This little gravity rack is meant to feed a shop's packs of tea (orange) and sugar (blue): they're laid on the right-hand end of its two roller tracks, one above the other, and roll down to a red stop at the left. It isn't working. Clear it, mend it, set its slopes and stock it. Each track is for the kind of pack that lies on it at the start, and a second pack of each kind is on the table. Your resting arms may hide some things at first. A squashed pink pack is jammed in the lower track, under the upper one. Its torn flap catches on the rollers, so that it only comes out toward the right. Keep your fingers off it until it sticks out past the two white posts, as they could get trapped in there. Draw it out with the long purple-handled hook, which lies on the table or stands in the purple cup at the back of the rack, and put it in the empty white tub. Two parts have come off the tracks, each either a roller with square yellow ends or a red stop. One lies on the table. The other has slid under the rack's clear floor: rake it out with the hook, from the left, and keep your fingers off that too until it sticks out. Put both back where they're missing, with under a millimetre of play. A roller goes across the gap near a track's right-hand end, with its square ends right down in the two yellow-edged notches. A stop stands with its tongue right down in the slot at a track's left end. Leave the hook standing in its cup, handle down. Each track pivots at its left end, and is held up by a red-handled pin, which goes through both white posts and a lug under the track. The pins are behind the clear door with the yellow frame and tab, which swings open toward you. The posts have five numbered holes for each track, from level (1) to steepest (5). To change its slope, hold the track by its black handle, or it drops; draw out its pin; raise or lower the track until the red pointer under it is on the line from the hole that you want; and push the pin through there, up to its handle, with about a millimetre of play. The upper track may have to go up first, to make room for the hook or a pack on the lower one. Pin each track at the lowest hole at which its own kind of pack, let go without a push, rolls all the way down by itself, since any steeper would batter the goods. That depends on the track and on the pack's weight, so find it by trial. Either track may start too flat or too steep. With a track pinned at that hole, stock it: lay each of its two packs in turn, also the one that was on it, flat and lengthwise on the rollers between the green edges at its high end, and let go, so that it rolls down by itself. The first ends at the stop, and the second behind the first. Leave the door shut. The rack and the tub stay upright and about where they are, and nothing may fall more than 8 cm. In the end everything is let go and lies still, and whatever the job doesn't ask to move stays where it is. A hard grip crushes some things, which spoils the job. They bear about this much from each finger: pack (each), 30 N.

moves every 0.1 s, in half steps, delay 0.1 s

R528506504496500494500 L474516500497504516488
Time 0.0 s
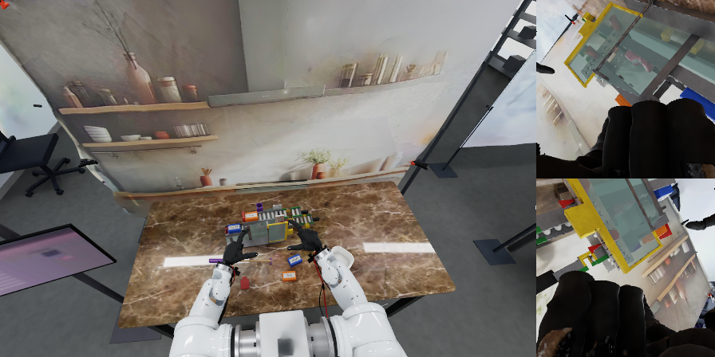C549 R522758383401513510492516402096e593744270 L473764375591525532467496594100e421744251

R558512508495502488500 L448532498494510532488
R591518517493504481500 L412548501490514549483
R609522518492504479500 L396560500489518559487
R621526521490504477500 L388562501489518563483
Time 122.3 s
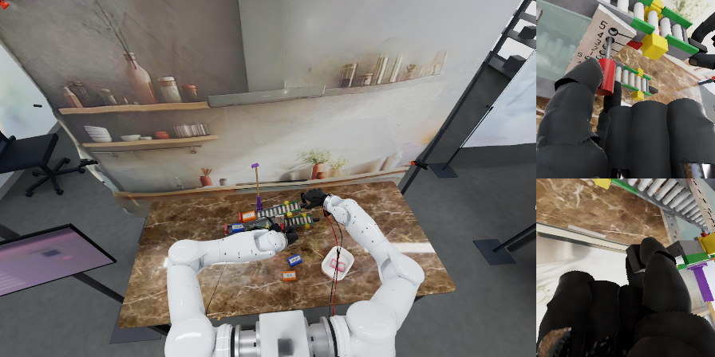C549 R540750423428568488516500401010e609708321 L512761397469548582592539512016e424698331

L496500524
L496500522
L498500520
L499500516
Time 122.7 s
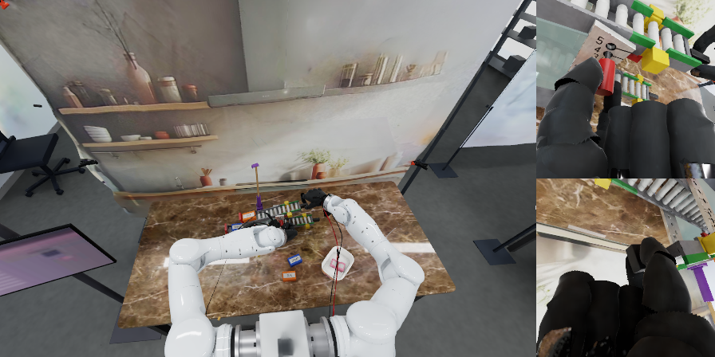C549 R540750423428568488516500401010e609708321 L511760402469548582592539512016e425697332

L499500512
L499502508
L500502506
hold
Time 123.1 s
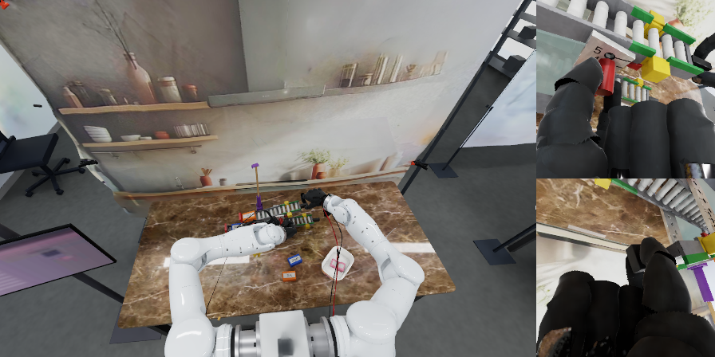C549 R540750423428568488516500401010e609708321 L511761404469548582592539512016e426697332

hold
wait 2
R500500500500500502529 L500500502500500500526
R500500500500500502529 L500500502500500500526
R498498500500500500517 L500500500500500500517
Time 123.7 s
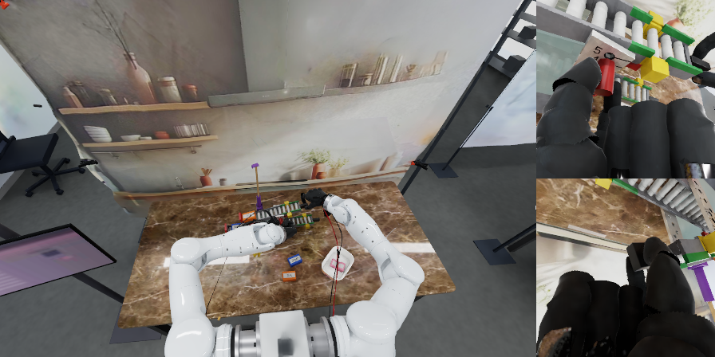C549 R540750424428568489515500401023e609708321 L511760404469548582591539512025e426696332

R492500495
R492500495
R496502498
hold
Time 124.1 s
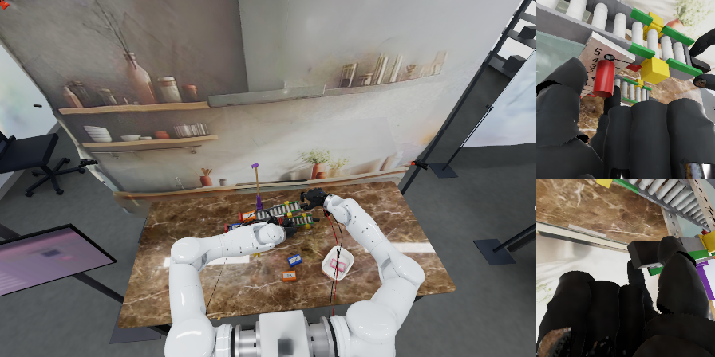C549 R540749424428568489515500401033e609708321 L511760404469548582592539512036e426696332

R504488500 L503496484
R512476501 L504492470
R516464503 L505490462
R516462503 L505490462
R512468503 L504492470
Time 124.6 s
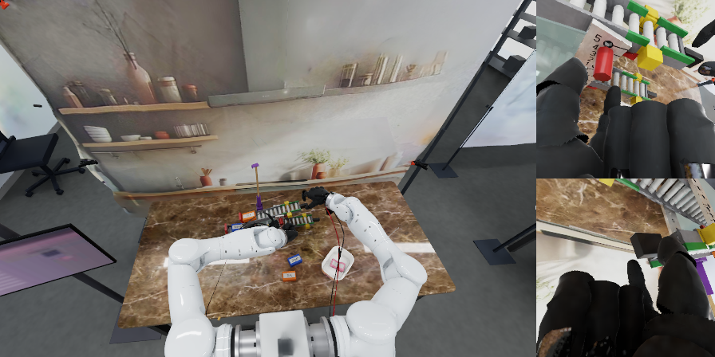C549 R542745424428568488515500401033e610706321 L512759399469548582591539512036e425697331

R510476503 L502492478
R522516504 L501520488
R536552507 L501548492
R558596508 L501584490500498500500
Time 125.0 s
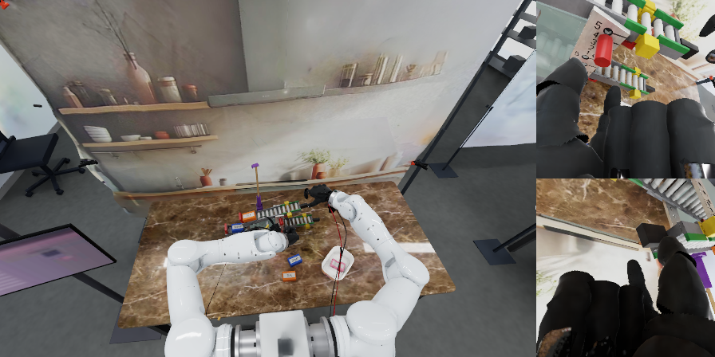C549 R544743424427568489516501401033e611705321 L513759395470548583592538511036e424698331

R565614509498500496500 L503602488502496502500
R573624510 L501612484
R573622512 L503610484
R560606509498502498500 L498584498500498500500
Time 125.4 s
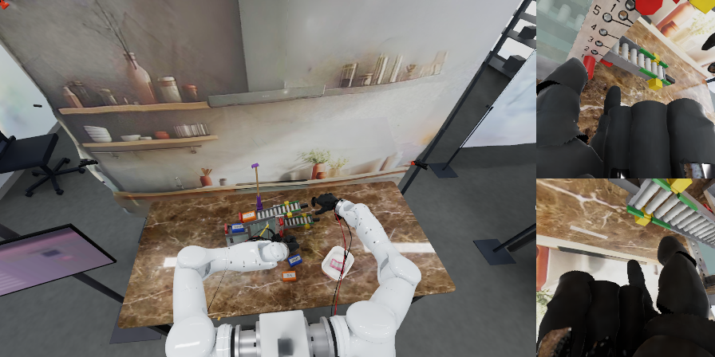C549 R558766427429569488517501401033e606711322 L514779393469546583591538513036e429708329

R544586505 L495558508
R518554501 L495530516
R502532500 L495514518
R496512500 L497504512
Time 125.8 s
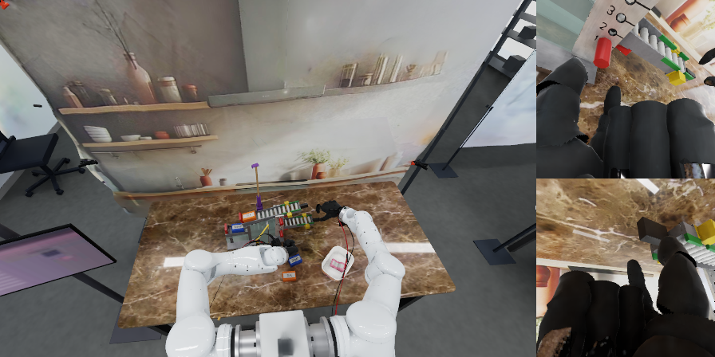C549 R564781428429570489516500401033e598715326 L513789395468546583591538514036e432712328

R498504498 L498502504
hold
hold
R496510500 L499504514
R490518497500500498500 L498508526
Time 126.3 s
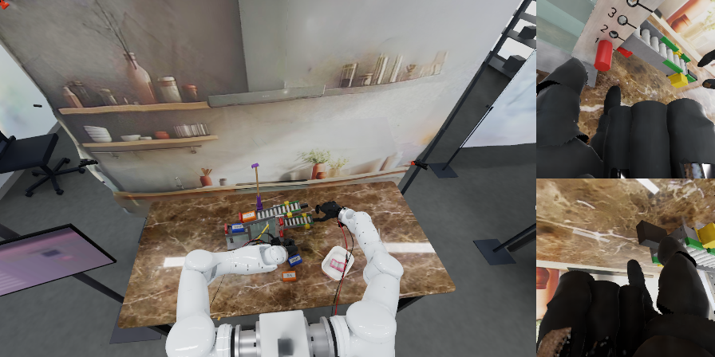C549 R564783428429570489516500401033e597715327 L513790396468546583591538514036e433712328

R484528495 L493510536
R484532497 L491510539
R486530497500500500496 L491508533500498502493
R492522497 L492506525500498502493
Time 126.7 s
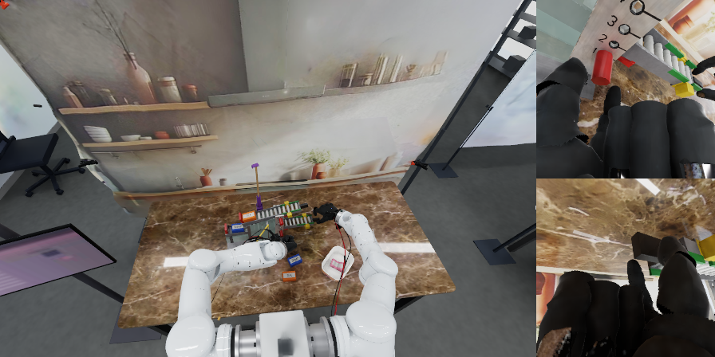C549 R561787427430570489516500401033e594717328 L513791401468547583592538514036e436713329

R496512498500500500468 L497502514500500500467
R498506500500500500469 L497500510502500500470
R500502500500500500493 L500498504502500500487
R500502500500500500493 L500498504502500500487
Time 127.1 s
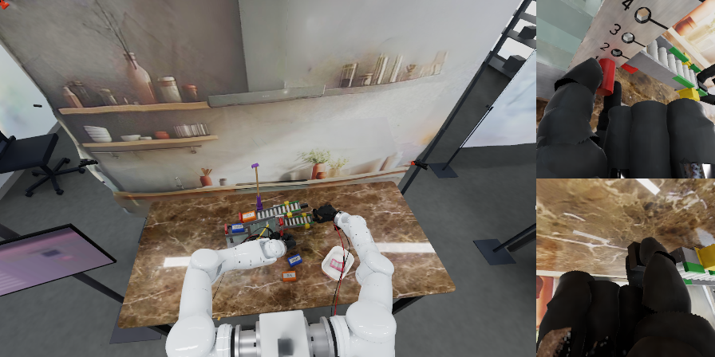C549 R560790427430570489516500401010e591718328 L512792404468546583591539514017e437713329

R500502500500500498493 L500498504500500500487
L500498504
L500498504
L500498504
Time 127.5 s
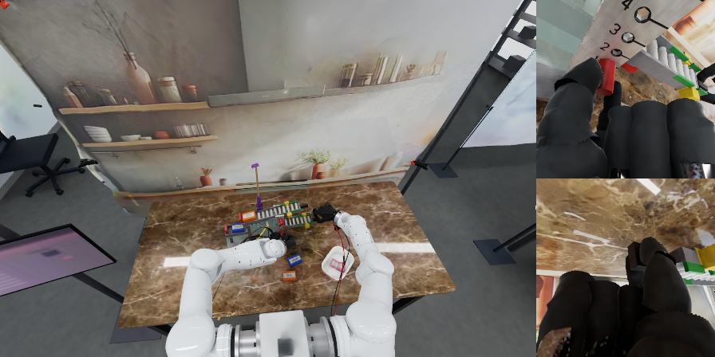C549 R560790427430570489516501401010e591718328 L512792404468546583591539514017e437713329

L500498504
L500498504
L500498504
L500498504
L500498504
L500498504
L500498504
R500496498 L500498504
R500490498 L500500504
R500490500 L500500500
R498492504 L500500496
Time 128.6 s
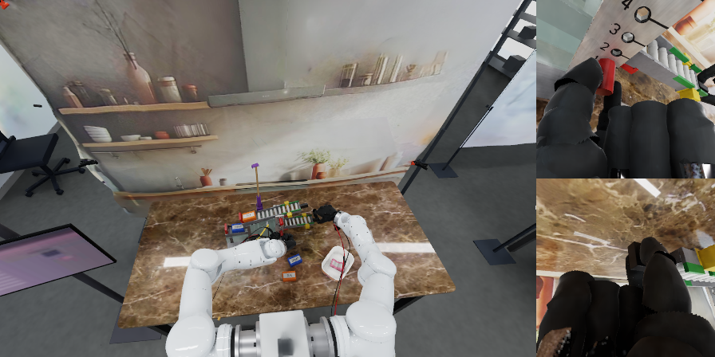C549 R560790426431571488516500401010e593718328 L512793404468546583591539514017e437713329

R500492504 L503500488
R500492504 L504500478
R498492504 L504502474
R500492504 L504502474
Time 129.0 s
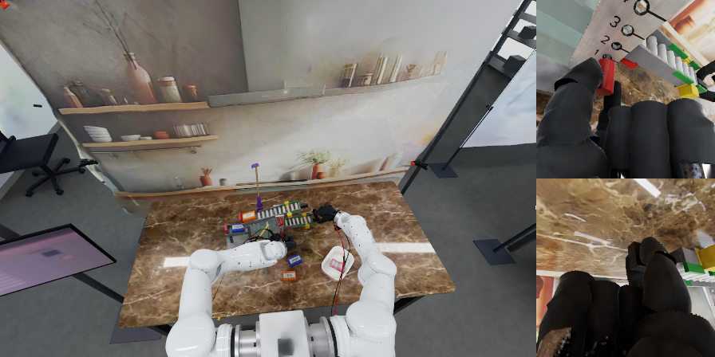C549 R560789426431571488516500401010e593718328 L512792402468546583591539514017e437713329

R500494504 L505502464
R500494502 L505502456
R500496502 L506502448
R500496502 L506502444
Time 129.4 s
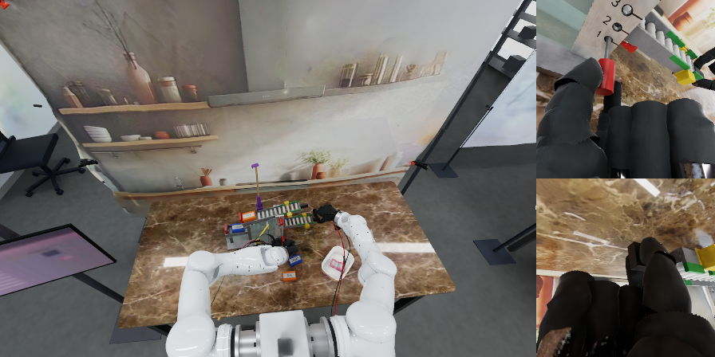C549 R560789426430571488516500401010e593718328 L514792395468546583591539514016e434714327

R500498502 L506504450
L505504458
L500504470
L500504476
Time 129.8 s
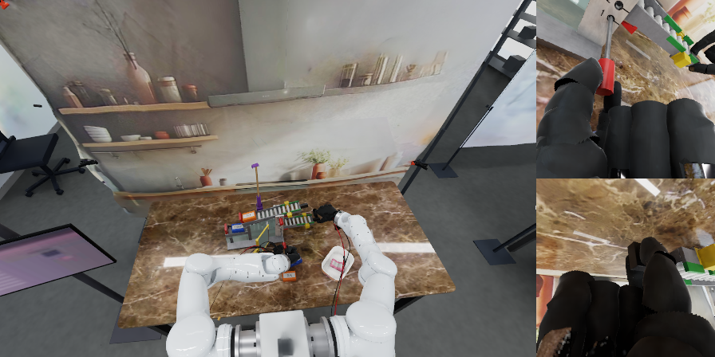C549 R560789427430571489516500401010e593718328 L515792386468546583591538514016e432716326

L497504488
L496504496
R500492500500500496493 L494494500
R498484500 L494486498
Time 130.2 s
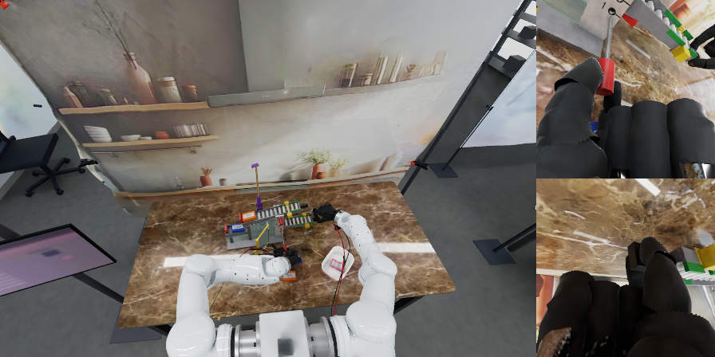C549 R560788427431571489516500401010e594717327 L516792383468546583591539513016e431716325

R498474500500500494493 L496480498
R498470498501500492493 L498476500
R496472498503498492493 L496482502
R498478498 L496486502
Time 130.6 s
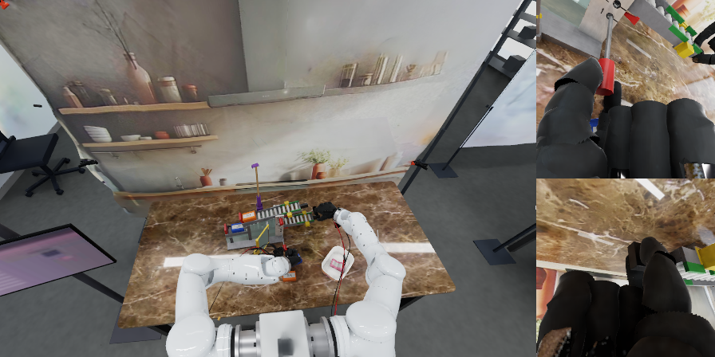C549 R560783427434574490515500401010e599716325 L515789382468546583591539513016e430715326

R498484498500498496493 L496492502
R498488498 L498494504
R498494500 L498496504
L496498504
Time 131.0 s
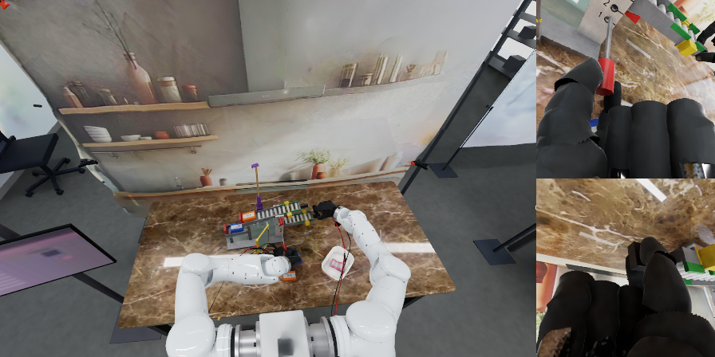C549 R560780427436576490516500401010e602714324 L515788382468546583591539513016e430715326

L496498504
L498498504
hold
hold
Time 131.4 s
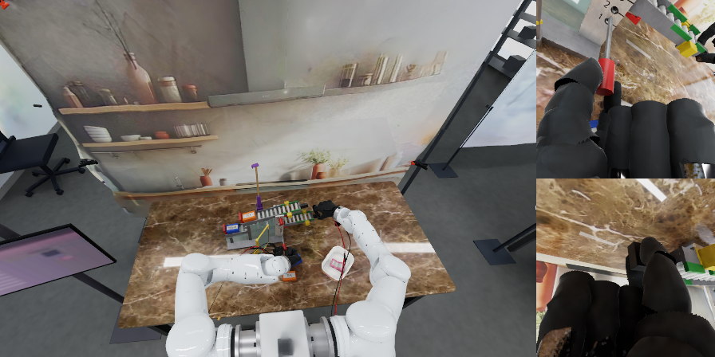C549 R560780427436576490516500401010e602714324 L515788383468546583591539514016e429715326

hold
L498500506502504500490
L497498512504506500490
L495500518
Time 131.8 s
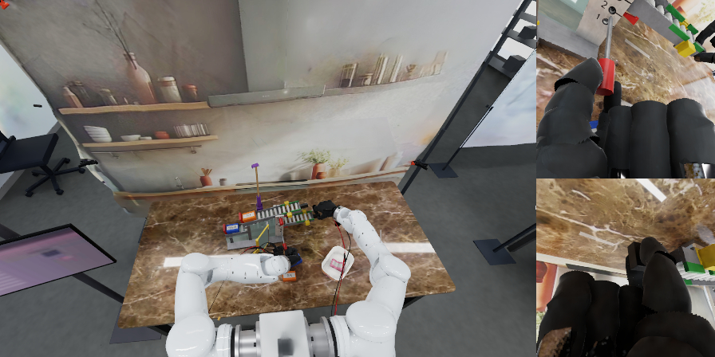C549 R560780427436576490516500401010e602714324 L515787383469546583591538513016e429714326

L495502518
L497502510
L501500508
L501502510
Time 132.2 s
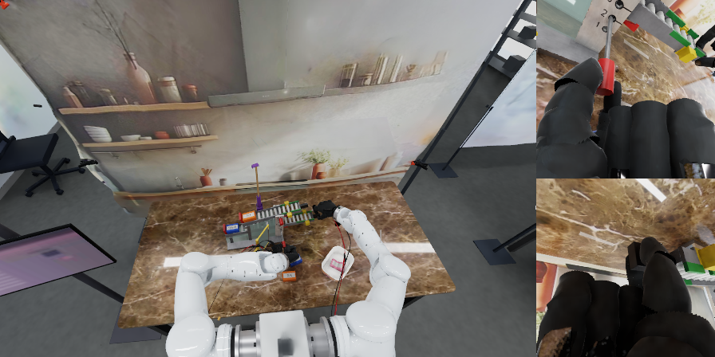C549 R560780427436576490516500401010e602714324 L514787386470545584591539512016e429713326

L499500510
L499500512
L499500514
L499500510
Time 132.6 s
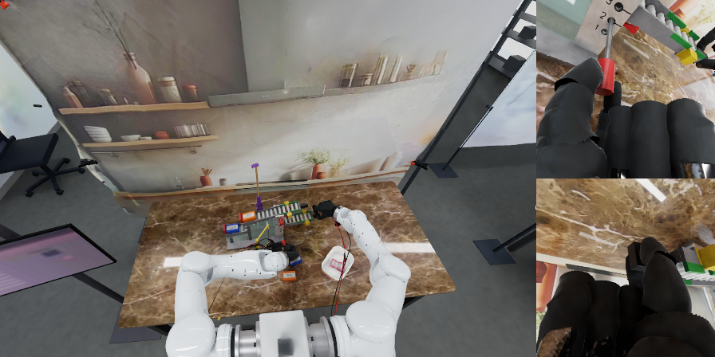C549 R560780427436576490516500401010e602714324 L514788388470545584591539512016e430713327

L500500506
hold
hold
hold
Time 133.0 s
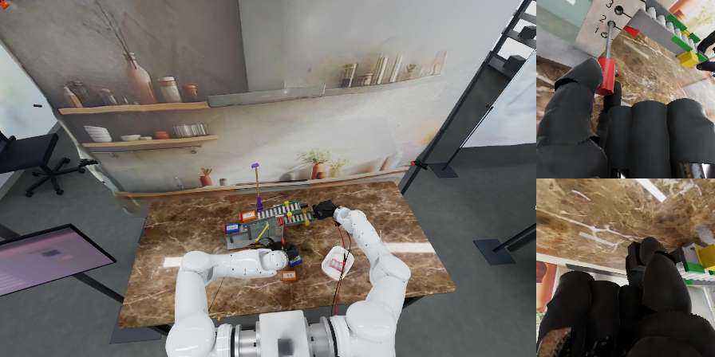C549 R560780427436576490516500401010e602714324 L514788389470545584591539512016e430713327

hold
L499500508
L499500518
L496500530
L495498538
L495498536498500500490
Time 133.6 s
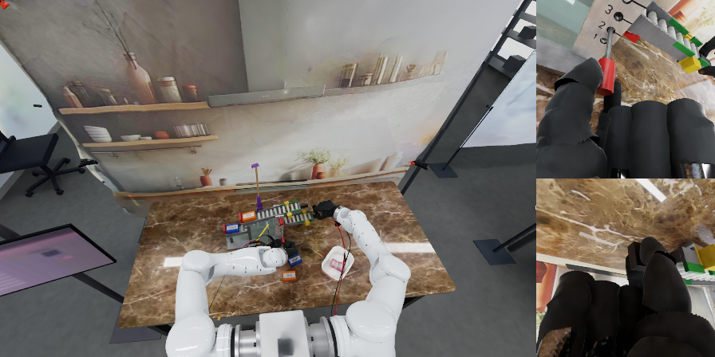C549 R560780427436576490516500401010e602714324 L513788393470545584591539512016e431712328

L496498530
L496498526
L496498524
L498498524
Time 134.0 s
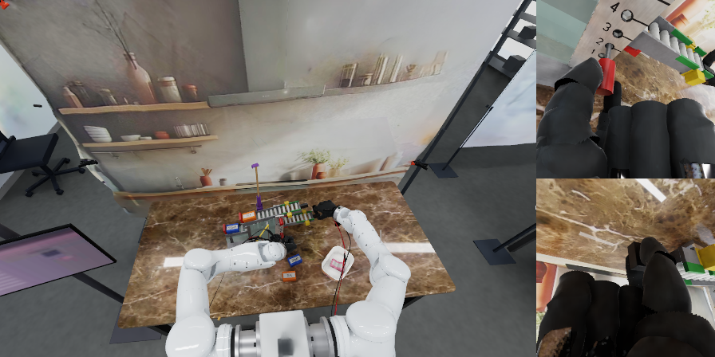C549 R560780427436576490516500401010e602714324 L512788399470546584592539511016e432711329

L498498522
L499498518
L499500514
L499500510
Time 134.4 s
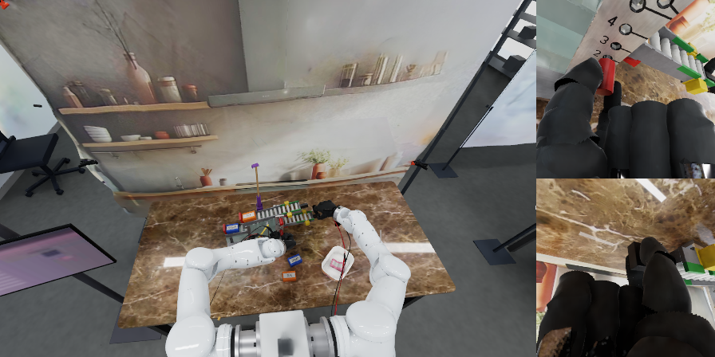C549 R560780427436576490516500401010e602714324 L512788403470546584592539511016e434710329

L497500508
L498500504
hold
hold
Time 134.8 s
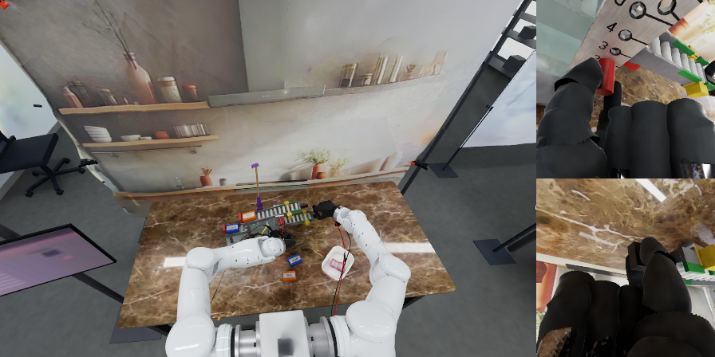C549 R560780427436576490516500401010e602714324 L511788404470546584592539511016e434710329

hold
R500500500500502500529 L500500500500500500526
R500500500500502500529 L500500500500500500526
R506486500500500500517 L503496486500500500517
R516476501 L504492472
R516464503 L507490460
